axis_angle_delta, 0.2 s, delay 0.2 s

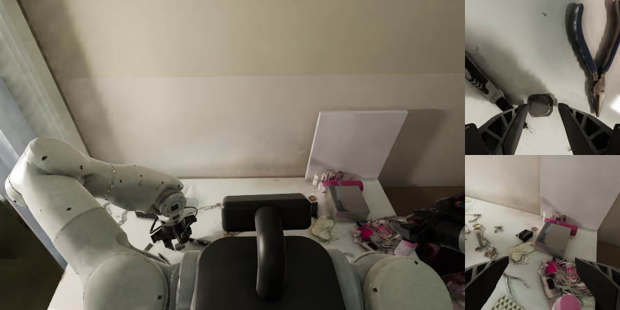R 252 -405 245, 76 30 -58, 38 -93 1, 80. L 331 235 18, -1 2 -100, -54 84 3, 36. Camera -191 43 876, 75 1 -67, -1 -100 -1

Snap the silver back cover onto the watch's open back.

left position: 0.1 -0.3 -0.6; rotation: -0.32 -0.94 -0.13 0.3; gripper: 3.8
